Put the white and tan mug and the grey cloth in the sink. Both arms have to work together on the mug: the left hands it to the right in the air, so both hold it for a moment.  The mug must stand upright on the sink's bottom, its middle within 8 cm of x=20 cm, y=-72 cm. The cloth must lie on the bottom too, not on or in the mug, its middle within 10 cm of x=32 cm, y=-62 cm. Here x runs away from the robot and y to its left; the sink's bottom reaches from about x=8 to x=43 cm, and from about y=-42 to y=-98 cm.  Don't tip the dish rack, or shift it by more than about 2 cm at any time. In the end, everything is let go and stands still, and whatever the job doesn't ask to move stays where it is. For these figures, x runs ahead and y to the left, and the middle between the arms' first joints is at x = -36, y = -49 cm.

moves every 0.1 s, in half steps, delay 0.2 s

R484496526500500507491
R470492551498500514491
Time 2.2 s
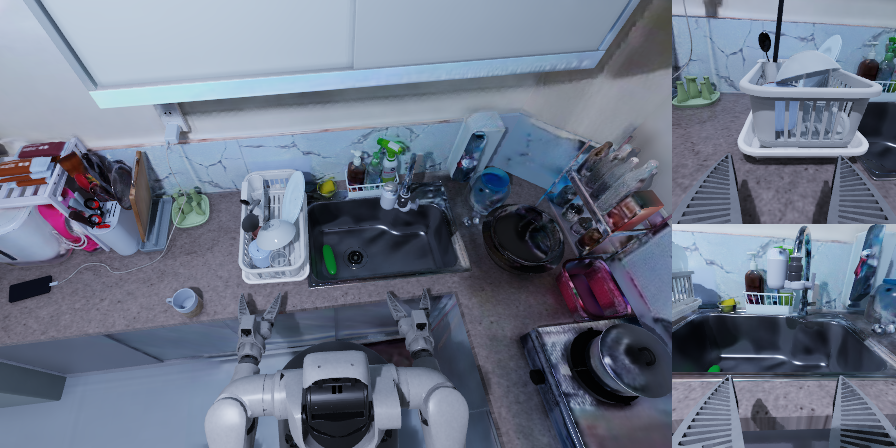C559 R560798361494537593600496508119e550748200 L433795356498534594600498503119e438745192

R460484568498500518494
R474484550501500512500
R476484549503500510490
R467488558500500514489
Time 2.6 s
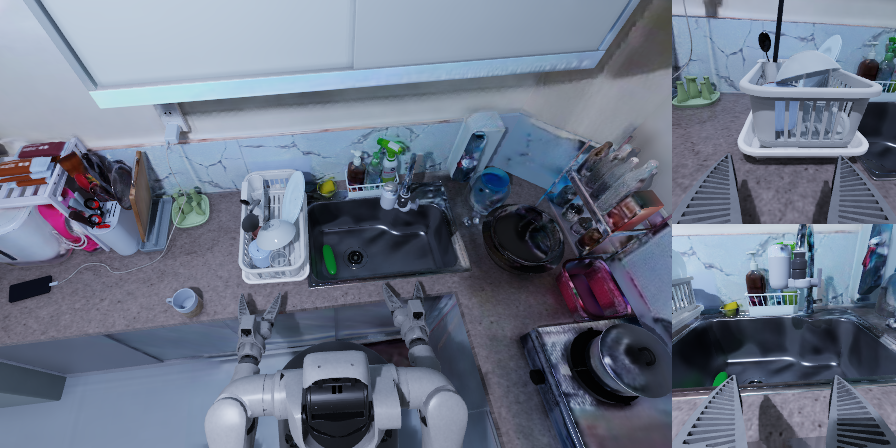C559 R554798369491538592600505508109e549760207 L433795356498534594600498503119e438745192

R461482569501500519494
R476482549502500513500
R475486547499502513490
R467490558499502516490
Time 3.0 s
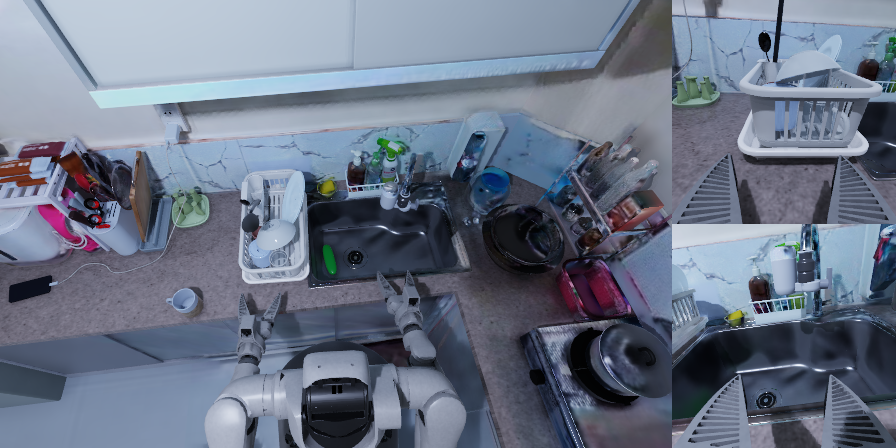C559 R548796379487537592599514508098e547773219 L433795356498534594600498503119e438745192

R461484569500500517495e480564600
R475486547501500512500e493542569
R475486547499500513490
R468492555497500517490
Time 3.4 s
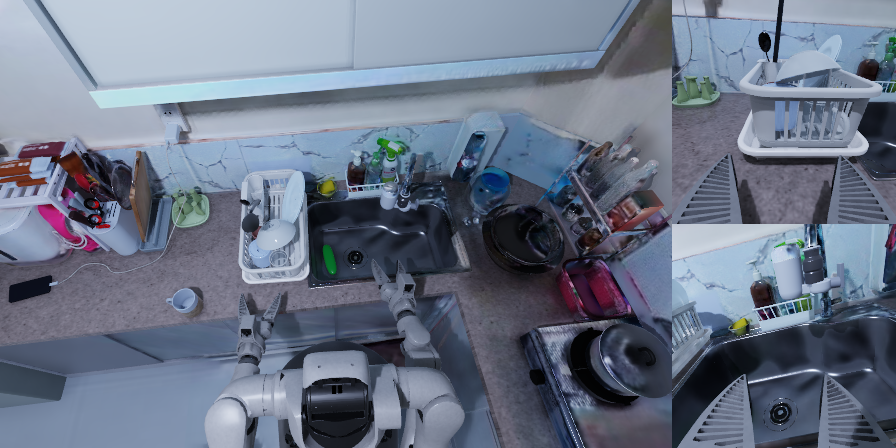C559 R542794389484537591597524508087e543783233 L433795356498534594600498503119e438745192

R463486568498502518494
R476488546499502513500
R467490543498502514492e487514558
R460496551496502518491e481512567
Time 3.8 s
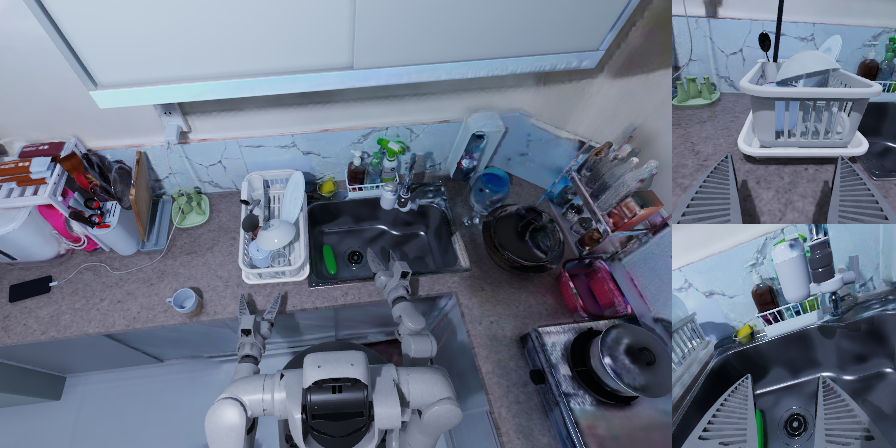C559 R537793399481537591594533507076e537789248 L433795356498534594600498503119e438745192

R454496562495502521495
R469492542498502514500
R463494538496502515493e482500544
R454500545492504520492e477496551
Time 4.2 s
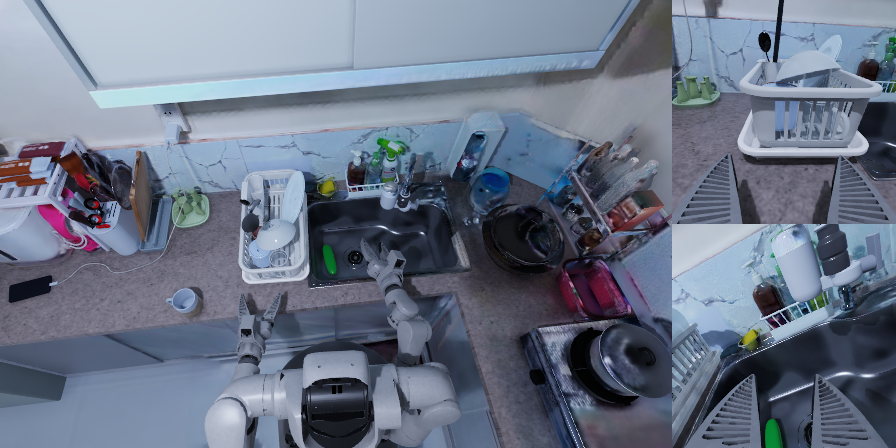C559 R530793408478537590590544504067e532790260 L433795356498534594600498503119e438745192

R449500556492506523500
R446496558493506525493
R443496558493506527493
R441494559493506527500e470484551
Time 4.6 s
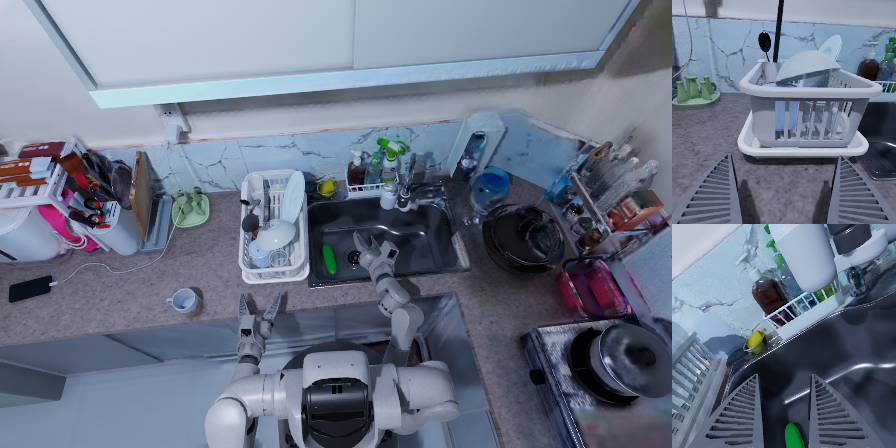C559 R522795417476540589584555498057e526789270 L433795356498534594600498503119e438745192

R443494558493506527492e482488550
R448500559492506523492
R446498558493506525500
R446498558493506525494e499494543
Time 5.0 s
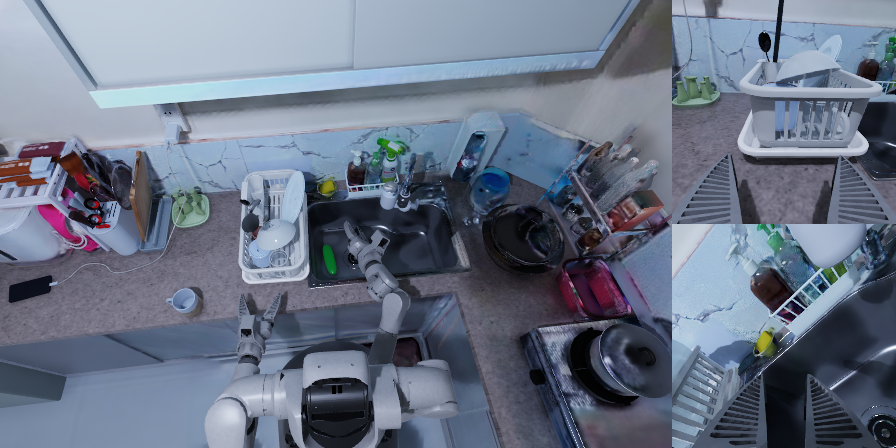C559 R511795427472541587572568491045e520785279 L433795356498534594600498503119e438745192

R447500557490506524494e503494542
R450502558491508521500
R468496538495504513500
R464498535496504515500e506498525
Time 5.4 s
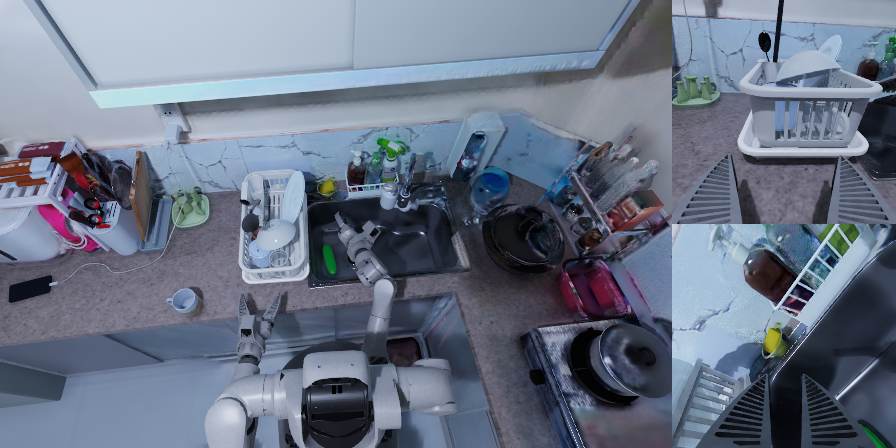C559 R501797438469541586559579483036e518783287 L433795356498534594600498503119e438745192

R459506546494508519500e506496533
R453512555489508520500
R469502536494506512500
R466498539495506513500e503492532
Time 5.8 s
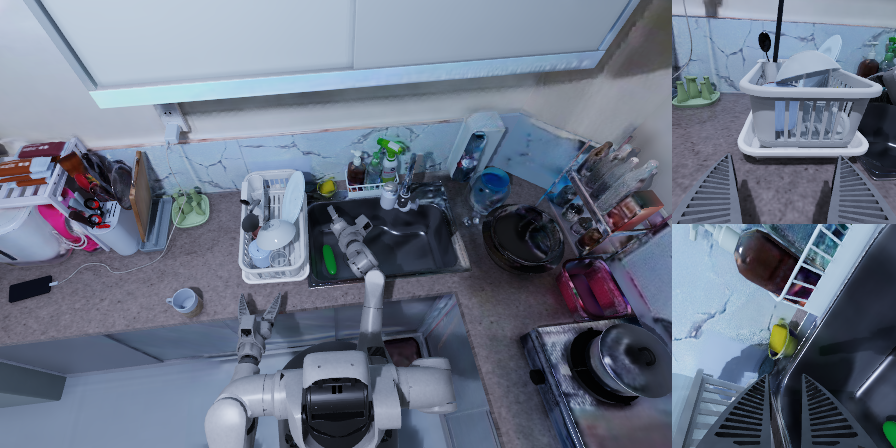C559 R493798446468542585549584477036e518782293 L433795356498534594600498503119e438745192

R456506548493508517500e506490540
R456512558489508520500
R469502539495506513500
R465496540495506513494
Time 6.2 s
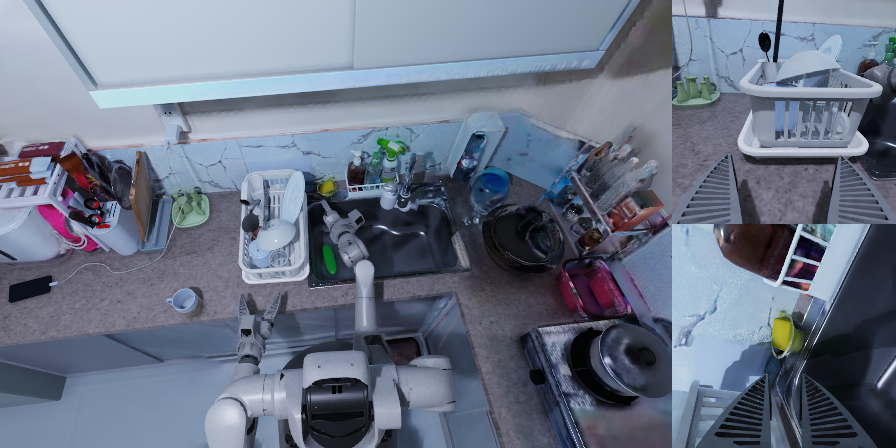C559 R485800455467543584539587470036e517779300 L433795356498534594600498503119e438745192

R459504549493506517495e505480545
R454502552493506517500e507478551
R465504557495506513500
R465504554496506512500
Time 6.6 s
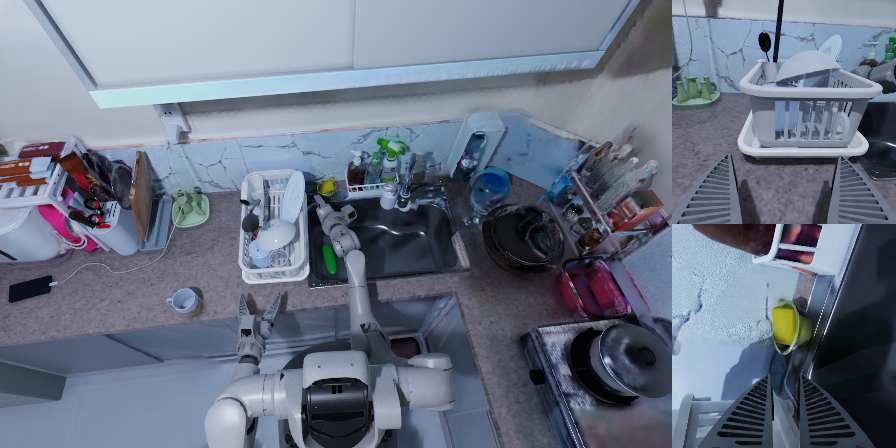C559 R477802463466544583527589464030e516774308 L433795356498534594600498503119e438745192

R475500540497504510500
R479498532e517486537
R486500532e524492537
R503508535500502500500
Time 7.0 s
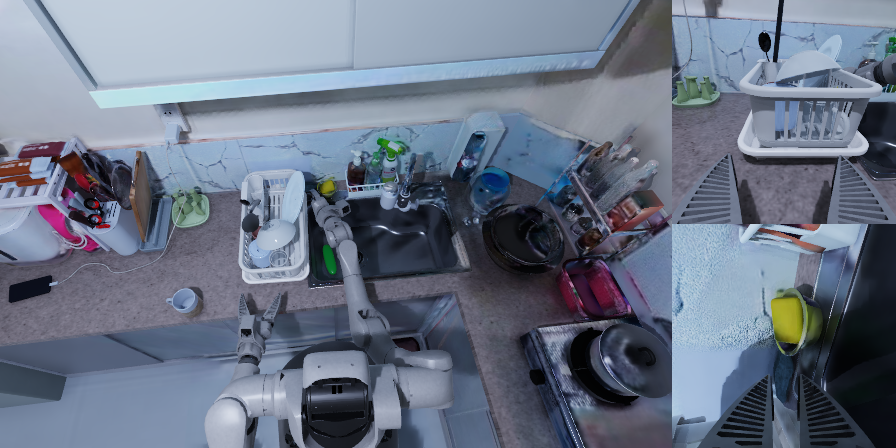C559 R470804471465544583520590461030e516768316 L433795356498534594600498503119e438745192

R502500523
R494496516
R497500517e518498519
R496500515e521498519
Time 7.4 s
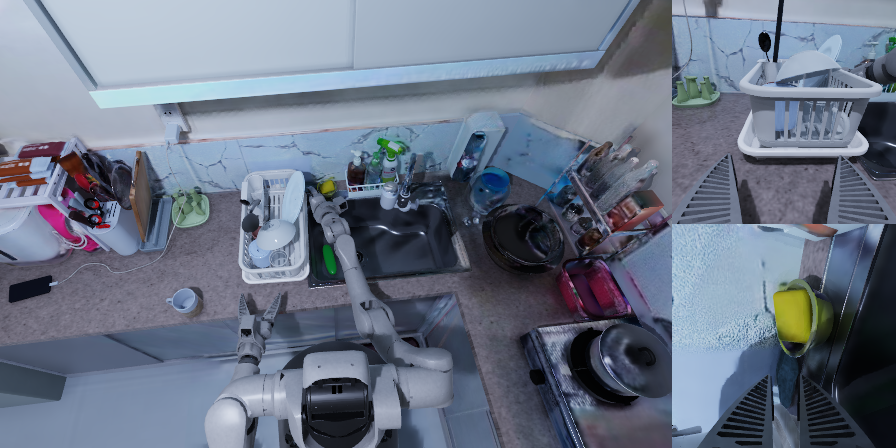C559 R469806476465544582520590460030e519766322 L433795356498534594600498503119e438745192

R511502519
R504498517501502502500
R495498513
R495498513
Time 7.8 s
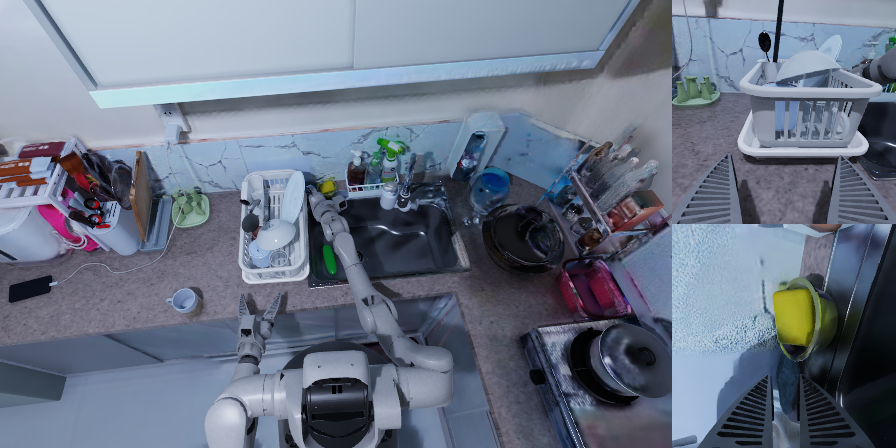C559 R468807478465544583519590460030e521765325 L433795356498534594600498503119e438745192

R498498511e515496514
R497494507e514502510
R514496510
R506496505
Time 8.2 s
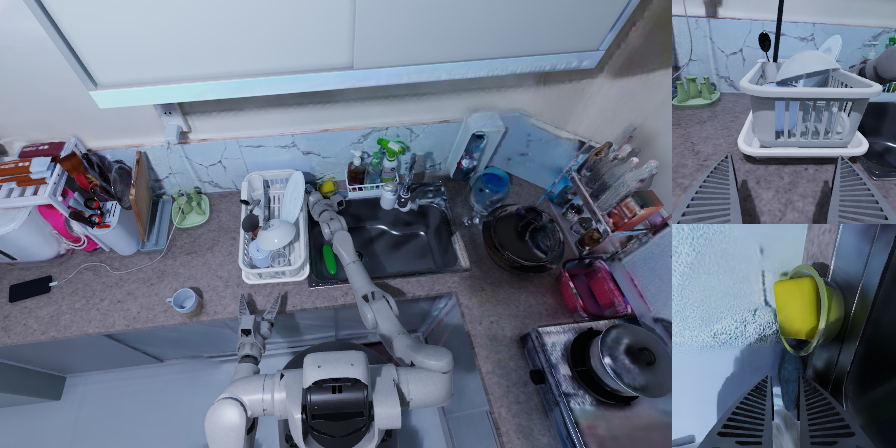C559 R466807479464544582518590460030e522764327 L433795356498534594600498503119e438745192

hold
hold
R498496501
R498496501
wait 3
R500502503
R500506503
R500508503
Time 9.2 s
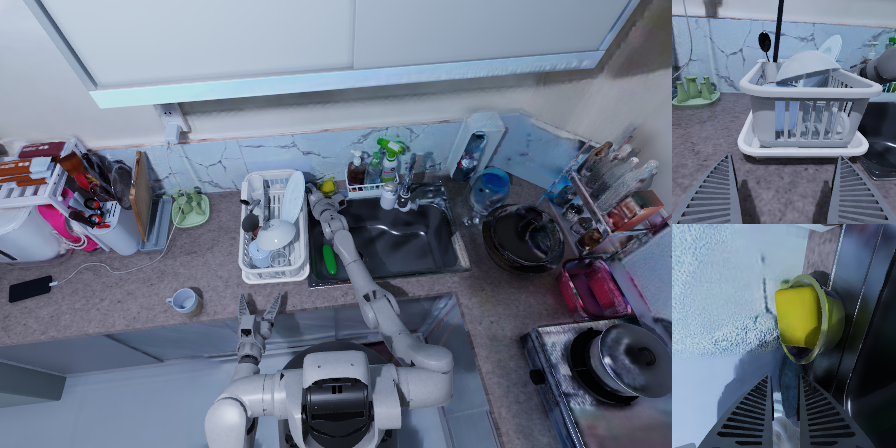C559 R467807480465544583518590460030e523764327 L433795356498534594600498503119e438745192

R500508503
R501506502
R500506500e513506505
R500506500e516506506
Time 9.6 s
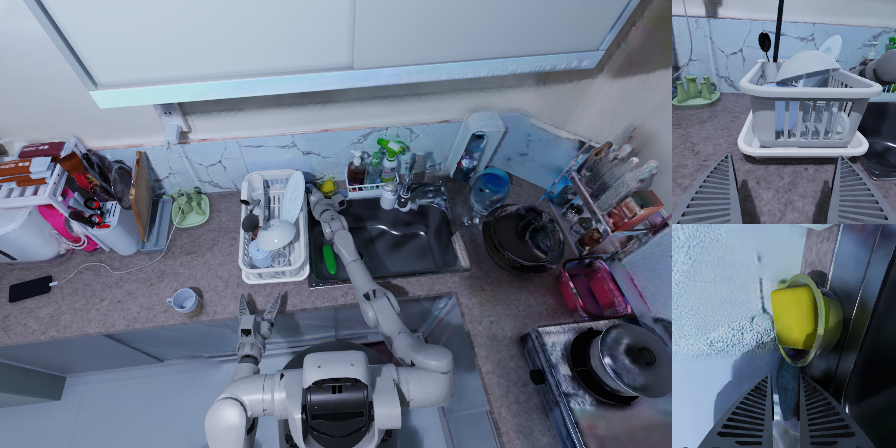C559 R467808481465544583518590460030e523763328 L433795356498534594600498503119e438745192

R515508507
R511506505
R503506500
R500506500
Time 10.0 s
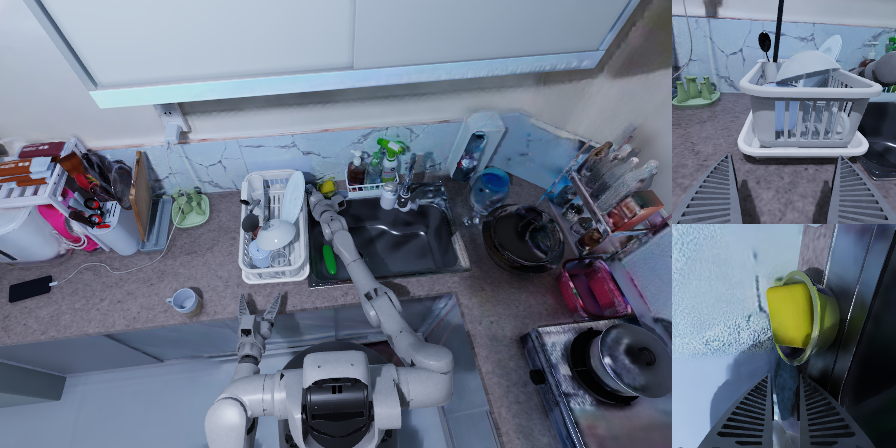C559 R467809481464543583518590460030e524764329 L433795356498534594600498503119e438745192

R500508500
R500500500
hold
hold
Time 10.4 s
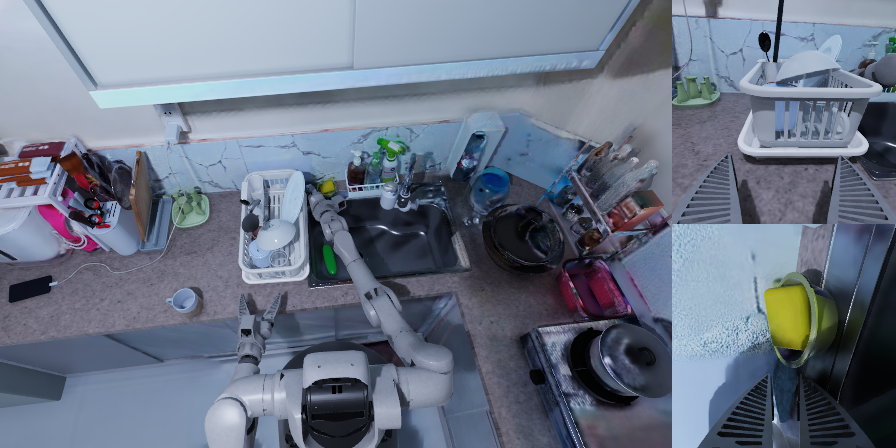C559 R467810481465543583518590461030e524764329 L433795356498534594600498503119e438745192

hold
hold
hold
R500500500
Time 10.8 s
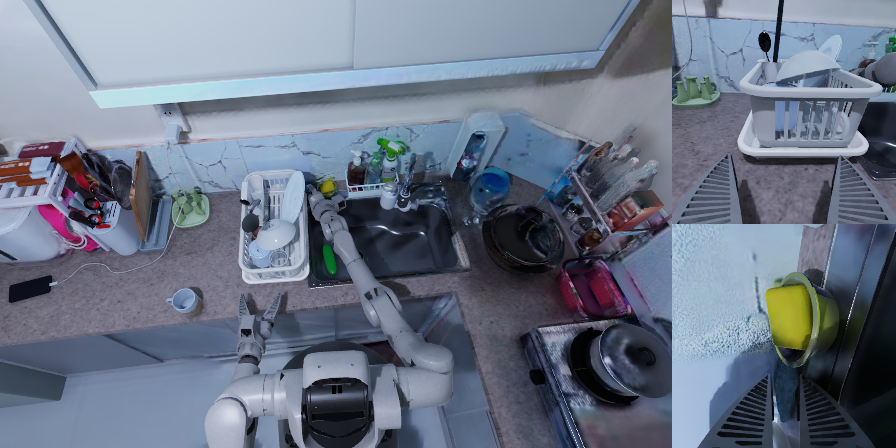C559 R467810481465543583518590461030e524764329 L433795356498534594600498503119e438745192

R498496501
R500498503
R501498504
R499498506
R499496506
